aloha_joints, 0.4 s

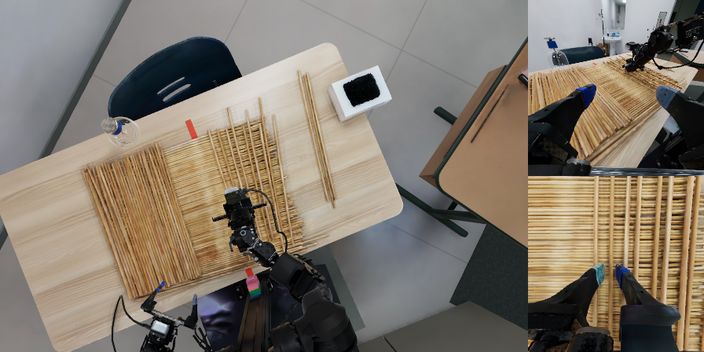R joints 15 0 -36 55 25 -34 -21, 342 -60 24, 63 -7 -77, -10 -99 0, 14. L joints 27 -28 -4 55 25 -36 -83, 151 188 135, 72 -70 3, -70 -72 3, 91. Camera 314 -139 1356, 4 -2 -100, -39 -92 0
[0.463, -0.484, -0.062, 0.952, 0.436, -0.628, -1.454, 1.00, 0.259, 0.002, -0.628, 0.955, 0.444, -0.597, -0.365, 0.15]

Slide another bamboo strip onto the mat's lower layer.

[0.463, -0.484, -0.062, 0.952, 0.436, -0.628, -1.454, 1.00, 0.287, 0.073, -0.638, 1.085, 0.434, -0.628, -0.504, 0.14]
